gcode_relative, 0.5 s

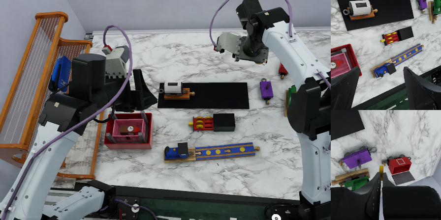R 480 -178 143, 33 1 -94, 93 -15 33, 5. L 250 169 261, 65 -47 -61, -26 -88 40, 70. Camera -128 5 865, 49 14 -86, 8 -99 -12

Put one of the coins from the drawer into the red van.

T1 G91 G1 X36.3 Y-96.9 Z7.4 A-3.6 B-3.4 C-5.0 S0.0
T2 G91 G1 X0.0 Y0.0 Z0.0 A0.0 B0.0 C0.0 S70.3
